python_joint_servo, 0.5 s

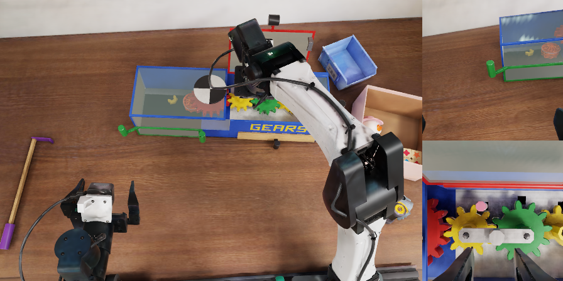R joints 23 117 104 -55 12 26, 454 -93 153, 39 -4 -92, -9 -100 0, 32. L joints 0 1 8 -23 2 8, 225 241 170, 96 -3 -29, -7 -99 -13, 99. Camera 28 23 885, 37 -1 -93, -5 -100 -1
right.servo_j([0.406, 2.050, 1.809, -0.967, 0.203, 0.459])
right.gripper.move(0.032)
left.servo_j([-0.008, 0.015, 0.135, -0.409, 0.026, 0.137])
left.gripper.move(0.099)

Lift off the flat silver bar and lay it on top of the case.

right.servo_j([0.397, 2.065, 1.775, -0.926, 0.201, 0.438])
